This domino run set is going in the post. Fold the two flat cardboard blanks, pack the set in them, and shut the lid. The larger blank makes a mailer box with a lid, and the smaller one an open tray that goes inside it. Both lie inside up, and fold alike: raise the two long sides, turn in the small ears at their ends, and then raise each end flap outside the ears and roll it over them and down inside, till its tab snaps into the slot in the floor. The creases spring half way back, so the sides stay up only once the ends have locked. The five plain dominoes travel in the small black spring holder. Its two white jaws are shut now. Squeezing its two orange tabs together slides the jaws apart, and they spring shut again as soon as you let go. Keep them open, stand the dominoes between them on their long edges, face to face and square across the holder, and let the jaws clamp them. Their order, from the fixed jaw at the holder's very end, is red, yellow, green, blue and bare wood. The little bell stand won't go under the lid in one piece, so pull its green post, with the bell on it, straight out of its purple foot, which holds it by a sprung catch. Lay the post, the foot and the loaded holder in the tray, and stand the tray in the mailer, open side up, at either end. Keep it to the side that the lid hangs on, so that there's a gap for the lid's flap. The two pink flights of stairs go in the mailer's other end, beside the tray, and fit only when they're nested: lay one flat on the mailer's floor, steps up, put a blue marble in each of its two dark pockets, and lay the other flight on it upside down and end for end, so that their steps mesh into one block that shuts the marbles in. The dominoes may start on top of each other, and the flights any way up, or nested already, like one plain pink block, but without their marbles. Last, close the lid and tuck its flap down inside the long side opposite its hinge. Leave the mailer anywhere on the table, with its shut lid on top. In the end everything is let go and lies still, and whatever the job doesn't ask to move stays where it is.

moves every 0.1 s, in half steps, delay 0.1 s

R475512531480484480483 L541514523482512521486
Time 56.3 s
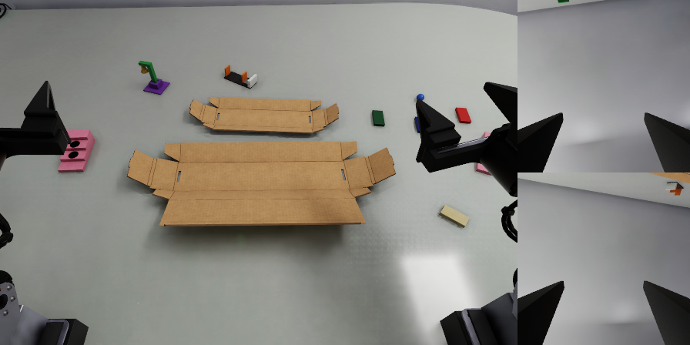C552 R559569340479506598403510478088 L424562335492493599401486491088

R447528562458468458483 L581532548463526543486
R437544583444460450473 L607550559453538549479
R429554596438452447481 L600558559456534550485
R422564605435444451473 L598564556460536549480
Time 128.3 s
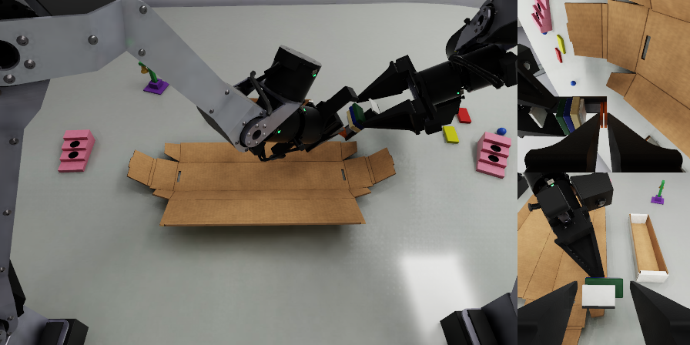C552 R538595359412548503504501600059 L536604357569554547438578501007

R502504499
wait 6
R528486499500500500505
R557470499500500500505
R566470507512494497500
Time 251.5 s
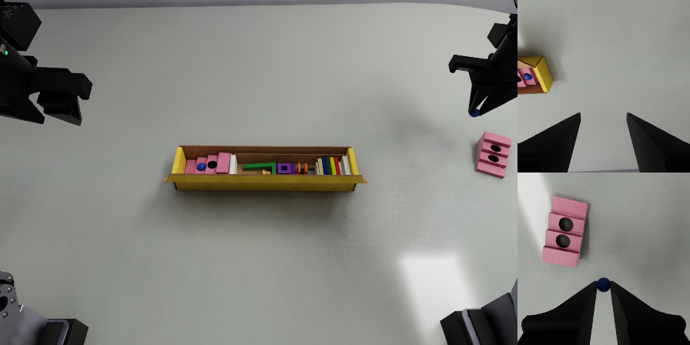C552 R594605366494600505402493520014 L432578335502593536400499509050

R386458474503454505490
R386462474503452505490
R384468475504452507490
R385472477504452507490
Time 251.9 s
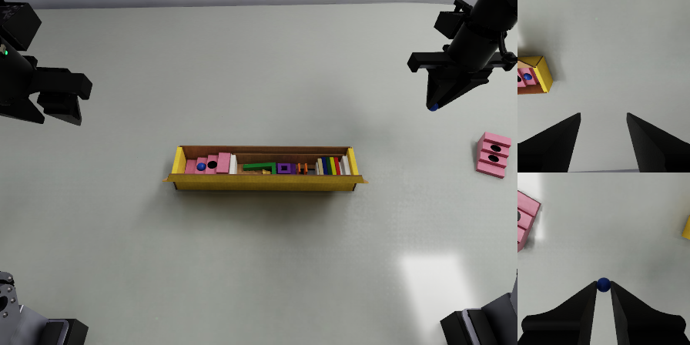C552 R571599362488599506401489487014 L432578335502593536400499509050

R384476475503450505490
R384478475503450505490
R384482475504452507490
R385484477504452507490
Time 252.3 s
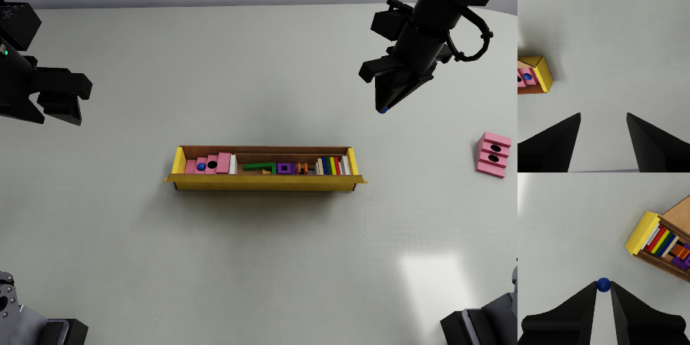C552 R547596357483599503412486454014 L432578335502593536400499509050

R383490481504450507490
R381494482503450508490
R383500481503452508490
R384502482504452509490
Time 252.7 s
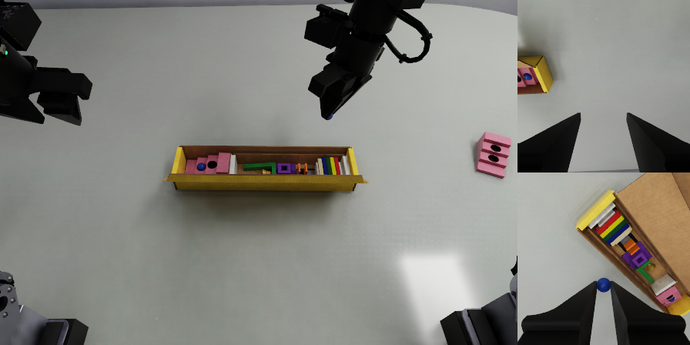C552 R524596353478598498434484427014 L432578335502593536400499509050

R384508482504452509490
R385514484504452509490
R385522484503452508490
R388528484503454508490
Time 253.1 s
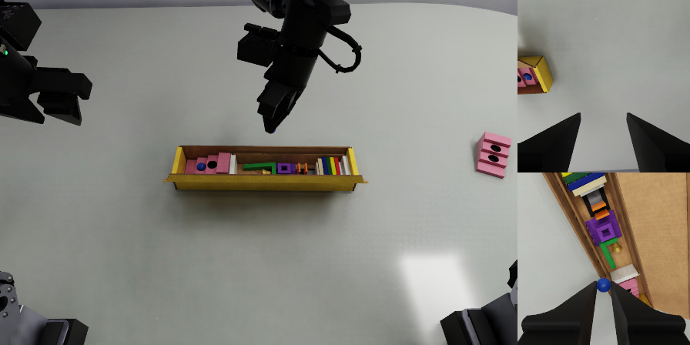C552 R501600349474596491464482409014 L432578335502593536400499509050

R389534486504456509490
R390538485504456509490
R434518493503474505490
R476498499501492502490
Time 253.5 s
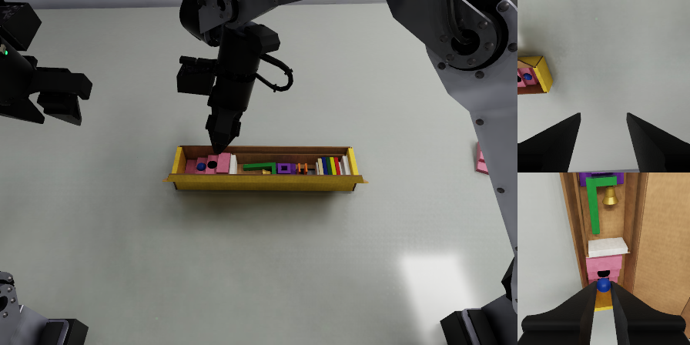C552 R480609345473595485493483402014 L432578335502593536400499509050

R499486506
R502484506
R504486502
R503486501
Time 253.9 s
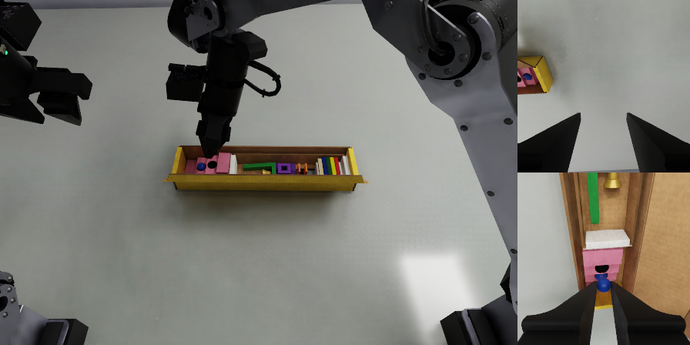C552 R478609345473595485495483402014 L432578335502593536400499509050

R501490502
R501494502
hold
hold
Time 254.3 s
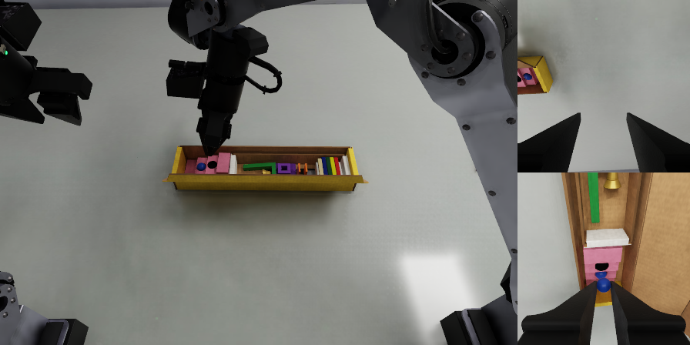C552 R479608345473595485495483402014 L432578335502593536400499509050

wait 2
R499514498
R501526497
R500526496
R500524496
R499522498
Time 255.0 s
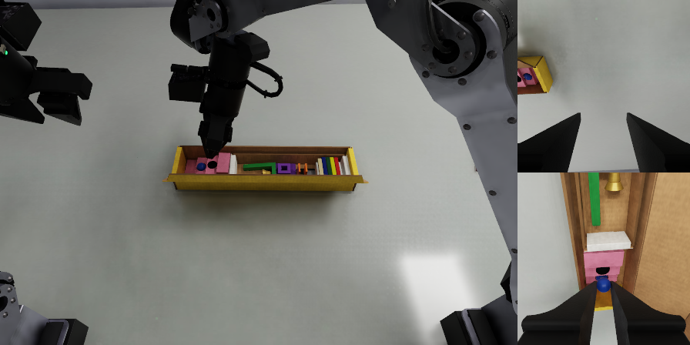C552 R479610345472595485495484401014 L432578335502593536400499509050

R499524498
R501520497
R502512499500500500514
R499506498500500500509
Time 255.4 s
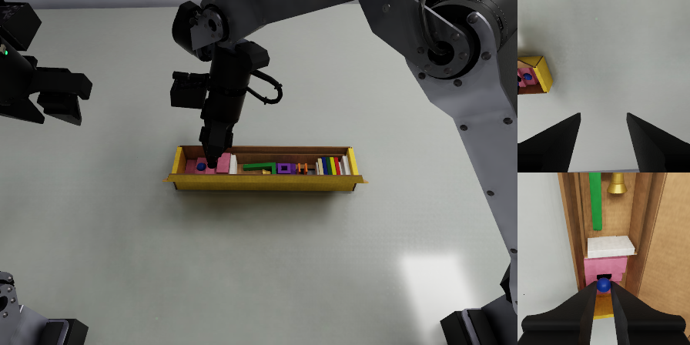C552 R479613345472595485495484401016 L432578335502593536400499509050

R497504499500500500505
R497504499
R499504498
hold
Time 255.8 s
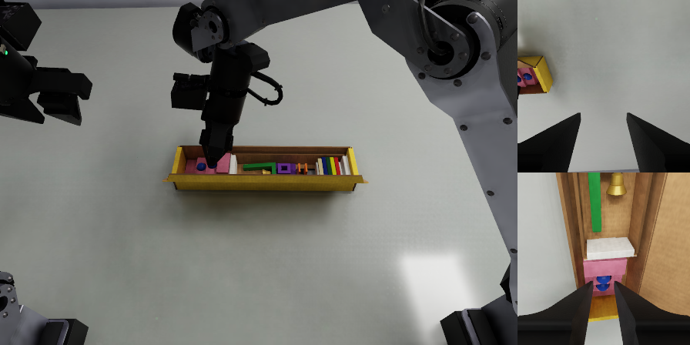C552 R479613345472595485495483401023 L432578335502593536400499509050

R500502496
R499502491
R500502488
R499500487
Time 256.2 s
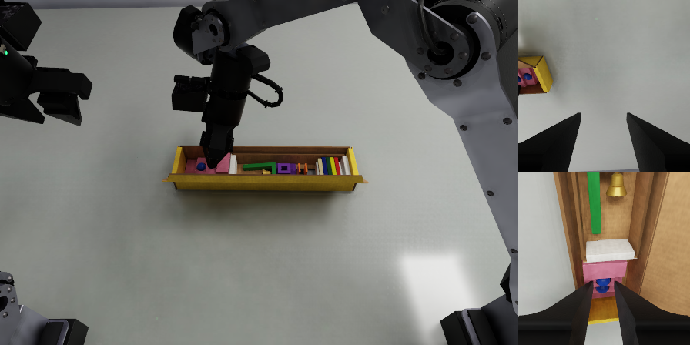C552 R479614345472595485495483401023 L432578335502593536400499509050

R499498491
R500498496
hold
hold
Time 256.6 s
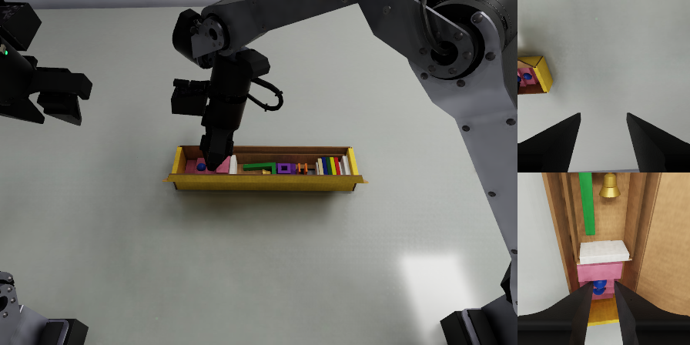C552 R479615343473595485495483402023 L432578335502593536400499509050

hold
R504470500
R508440502
R541432509505516504500
R569438515512532507500
